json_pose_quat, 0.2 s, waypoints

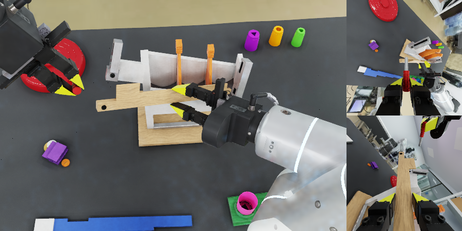R 622 27 186, 56 80 -19, 47 -12 87, 32. L 560 203 329, 0 -48 -88, 39 -81 44, 13. Camera 182 68 842, 52 -3 -85, -7 -100 0
{"right": {"position": [0.622, 0.027, 0.186], "rotation": [0.044, 0.398, 0.662, 0.634], "gripper": 0.032}, "left": {"position": [0.560, 0.203, 0.329], "rotation": [0.243, 0.950, 0.191, -0.049], "gripper": 0.013}}

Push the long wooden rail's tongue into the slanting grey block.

{"right": {"position": [0.625, 0.023, 0.184], "rotation": [0.045, 0.400, 0.661, 0.634], "gripper": 0.019}, "left": {"position": [0.560, 0.204, 0.328], "rotation": [0.244, 0.950, 0.190, -0.049], "gripper": 0.000}}
